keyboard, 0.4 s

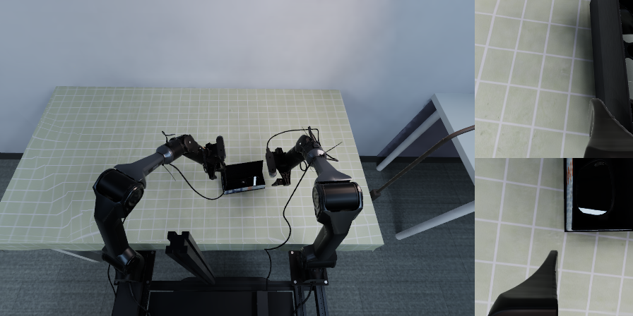R 150 881 434, -37 93 1, -15 -7 99, 80. L -42 872 457, 55 83 8, 16 -1 -99, 17. Camera 957, 1 87 50, 100 -2 0

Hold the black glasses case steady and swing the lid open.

R> a49 f2 s11 i2 e1 l3 x15 L> a3 f3 w5 z11
